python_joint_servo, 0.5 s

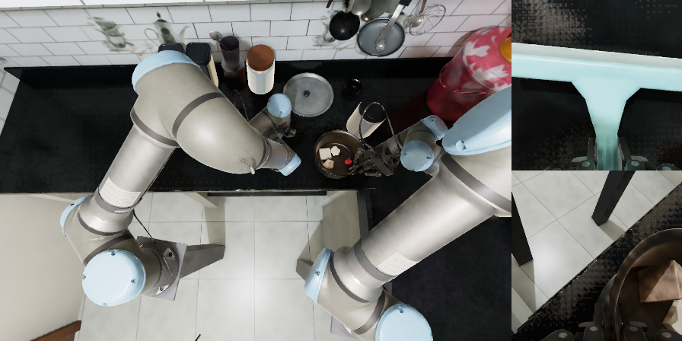R joints 62 -49 115 -129 -74 -181, 455 -310 101, -28 47 -84, 55 79 26, 12. L joints 49 -33 99 -164 -87 156, 595 -3 41, 13 -4 -99, 27 96 0, 20. Camera 137 -3 1021, 27 8 -96, 17 -98 -3
right.servo_j([1.090, -0.854, 2.013, -2.248, -1.289, -3.153])
right.gripper.move(0.012)
left.servo_j([0.862, -0.582, 1.720, -2.864, -1.518, 2.717])
left.gripper.move(0.020)

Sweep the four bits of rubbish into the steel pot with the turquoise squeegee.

right.servo_j([1.090, -0.778, 2.001, -2.311, -1.289, -3.154])
right.gripper.move(0.000)
left.servo_j([0.862, -0.550, 1.710, -2.887, -1.518, 2.716])
left.gripper.move(0.000)
